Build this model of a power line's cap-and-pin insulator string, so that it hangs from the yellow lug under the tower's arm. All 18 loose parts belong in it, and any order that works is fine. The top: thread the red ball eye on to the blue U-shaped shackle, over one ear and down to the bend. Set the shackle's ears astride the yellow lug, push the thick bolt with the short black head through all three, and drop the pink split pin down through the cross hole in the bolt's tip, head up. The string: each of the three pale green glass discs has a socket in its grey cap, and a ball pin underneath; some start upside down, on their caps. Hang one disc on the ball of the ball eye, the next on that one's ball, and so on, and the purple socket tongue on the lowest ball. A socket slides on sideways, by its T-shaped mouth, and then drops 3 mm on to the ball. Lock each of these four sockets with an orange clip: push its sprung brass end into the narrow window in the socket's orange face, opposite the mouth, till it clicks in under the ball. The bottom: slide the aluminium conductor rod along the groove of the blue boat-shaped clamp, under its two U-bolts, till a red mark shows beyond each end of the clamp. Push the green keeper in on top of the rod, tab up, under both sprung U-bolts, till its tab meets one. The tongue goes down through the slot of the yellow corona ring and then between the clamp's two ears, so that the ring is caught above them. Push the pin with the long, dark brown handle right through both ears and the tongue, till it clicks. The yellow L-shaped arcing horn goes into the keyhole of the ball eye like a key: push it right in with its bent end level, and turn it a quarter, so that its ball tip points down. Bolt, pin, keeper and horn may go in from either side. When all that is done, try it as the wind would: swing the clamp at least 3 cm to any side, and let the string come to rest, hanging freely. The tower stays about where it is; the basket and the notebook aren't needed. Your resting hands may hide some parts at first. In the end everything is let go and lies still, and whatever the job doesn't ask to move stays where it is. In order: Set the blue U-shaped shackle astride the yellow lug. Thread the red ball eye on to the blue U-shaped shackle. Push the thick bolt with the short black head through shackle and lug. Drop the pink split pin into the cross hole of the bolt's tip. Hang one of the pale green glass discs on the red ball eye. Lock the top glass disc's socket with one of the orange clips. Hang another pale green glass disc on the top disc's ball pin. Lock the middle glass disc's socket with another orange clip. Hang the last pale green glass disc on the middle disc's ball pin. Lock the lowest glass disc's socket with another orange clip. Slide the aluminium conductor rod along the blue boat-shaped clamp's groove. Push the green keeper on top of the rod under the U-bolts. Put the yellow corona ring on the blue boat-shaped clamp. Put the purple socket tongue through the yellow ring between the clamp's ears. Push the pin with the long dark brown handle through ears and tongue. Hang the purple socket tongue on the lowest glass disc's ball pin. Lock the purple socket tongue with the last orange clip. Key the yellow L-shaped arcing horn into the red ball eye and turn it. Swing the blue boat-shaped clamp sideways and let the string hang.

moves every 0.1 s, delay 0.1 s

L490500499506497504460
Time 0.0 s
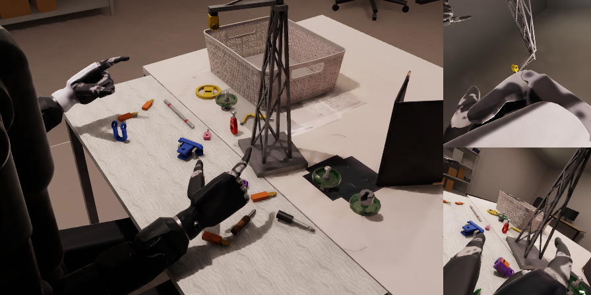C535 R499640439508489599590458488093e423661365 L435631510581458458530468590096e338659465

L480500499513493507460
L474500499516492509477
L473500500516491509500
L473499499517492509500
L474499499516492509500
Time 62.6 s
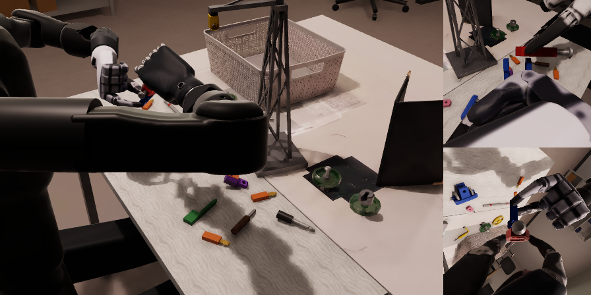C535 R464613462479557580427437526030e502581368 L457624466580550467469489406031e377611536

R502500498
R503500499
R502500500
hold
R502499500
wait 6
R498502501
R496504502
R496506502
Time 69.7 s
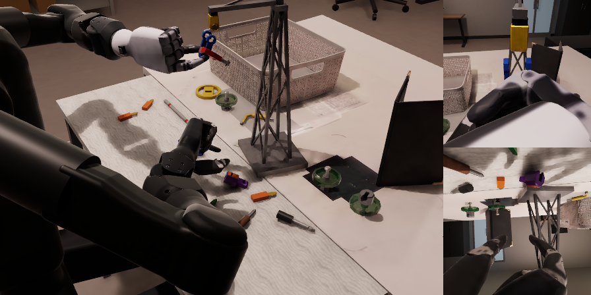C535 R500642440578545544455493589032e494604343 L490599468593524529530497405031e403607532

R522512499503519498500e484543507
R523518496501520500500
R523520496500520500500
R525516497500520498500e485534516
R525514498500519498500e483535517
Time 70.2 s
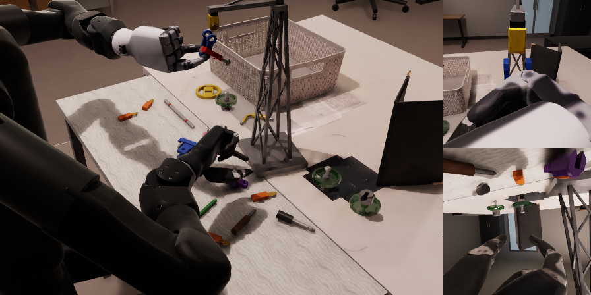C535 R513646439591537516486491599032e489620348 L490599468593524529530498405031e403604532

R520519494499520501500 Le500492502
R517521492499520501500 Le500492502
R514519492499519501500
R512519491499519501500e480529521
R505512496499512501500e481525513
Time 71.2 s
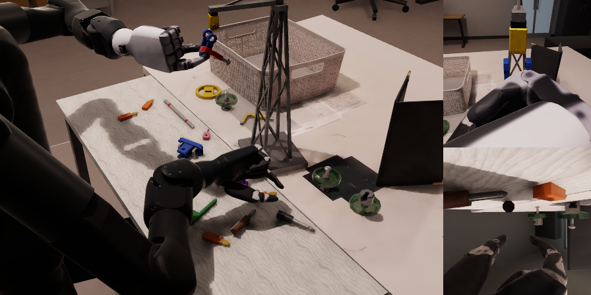C535 R527657431587534465538496592032e477639363 L490599468593524529530498405031e403602533

R497511495500507502500
R496512495499507503500
R498509495499506502500
R500507495499506501500e483513508
R500507494499507501500e479516509
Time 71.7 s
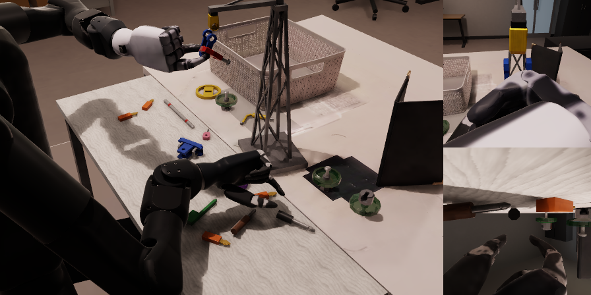C535 R527660429583534456547498588032e472644366 L490599468593524529531497405031e403602533

R496510497500505503500
R495509500
R498503500
R500501498
hold
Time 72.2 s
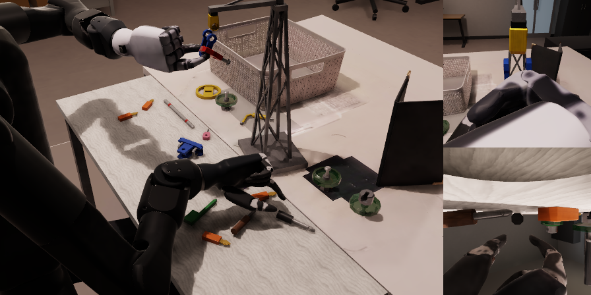C535 R527662428580535452552500586032e467648368 L490599468593524529531497405031e403602533

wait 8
R503505498
R505510496
R506511495
R504507497e492505499
R504505498e491506500
R502508498
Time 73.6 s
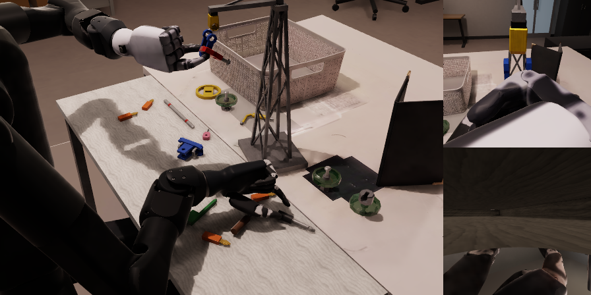C535 R529665426580534451552499585032e466648367 L490599468593524529531497405031e403602533

R500510499
R501506499
R502505499
R503506500
R502505499
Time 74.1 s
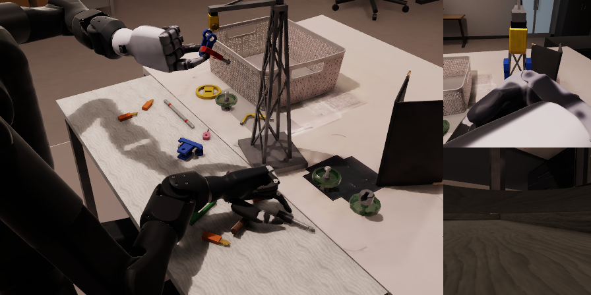C535 R530669425580535451552500585032e464650367 L490599468593524529531497405031e403602533

R501502500499500499475
R500499501500499499475
R500500502500499500491
R500500501500499500495
R500500501500500500495
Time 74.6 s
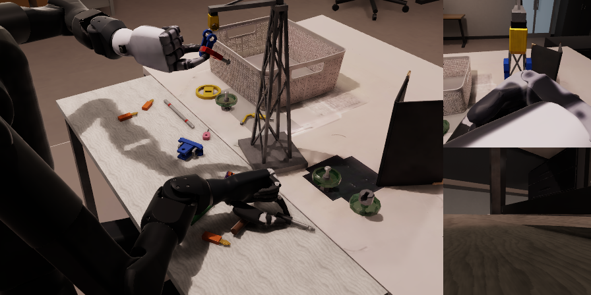C535 R531669425580534451552500585016e464650367 L490599468593524529531497405031e403602533

R500500501500500500495
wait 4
R501489501
R503478501
R512476509501493502490
R521480514501486504490
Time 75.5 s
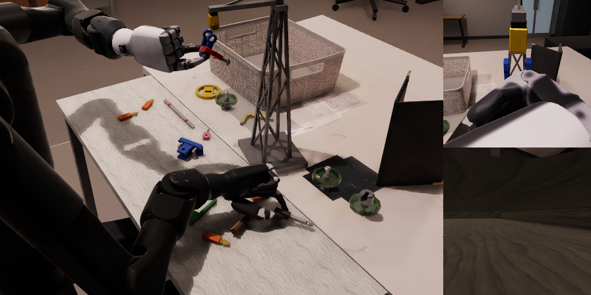C535 R531665427581537455548501587016e467647366 L490599468593524529531497405031e403602533

R527482514500483505490
R529483512500484505490
R527478512501484505490
R524476512502484505490e533465486
R520470511504485505490e533462484
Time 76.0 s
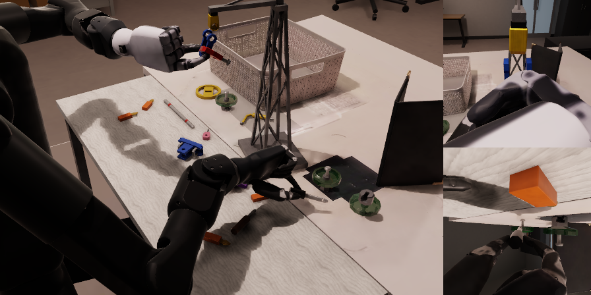C535 R539660437584551483518503598016e478637361 L490599468593524529531497405031e403602533

R519466508505485505490
R516460508507485505490
R512459506507486505490
R508456505508487505490e523458484
R505453505510488506490e522455484
